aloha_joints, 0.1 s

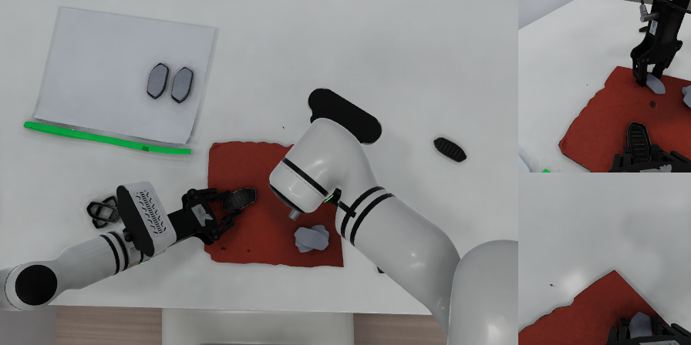R joints 57 95 -150 -65 71 62 84, 331 -169 17, 1 0 -100, -53 -85 -1, 32. L joints -50 -98 1 -81 32 20 77, 297 -19 21, 34 -59 -73, -86 -50 0, 30. Camera 282 -191 843, 9 14 -99, 3 -99 -14
[-0.878, -1.717, 0.019, -1.407, 0.556, 0.340, 1.345, 0.48, 0.998, 1.657, -2.622, -1.129, 1.243, 1.082, 1.466, 0.51]

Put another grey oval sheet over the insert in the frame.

[-0.878, -1.717, 0.019, -1.407, 0.556, 0.340, 1.345, 0.31, 0.998, 1.660, -2.624, -1.130, 1.240, 1.080, 1.471, 0.31]
